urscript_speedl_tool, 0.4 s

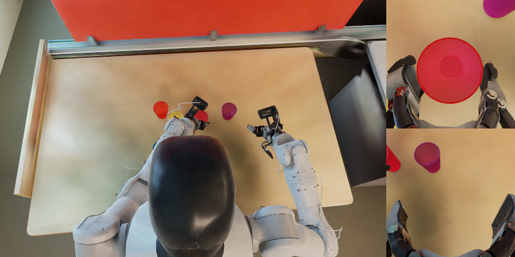R 300 1122 468, -28 59 76, 94 2 33, 120. L 38 1259 539, 40 74 54, 81 0 -59, 80. Camera 1323, 0 93 36, 100 0 0

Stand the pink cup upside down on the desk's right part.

speedl(in_tool([0.005, -0.020, 0.007, 0.04, 0.04, 0.06]), a=5) # right
rq_move(15) # right
speedl(in_tool([0.012, 0.001, -0.018, 0.00, 0.00, 0.00]), a=5) # left
rq_move(104) # left
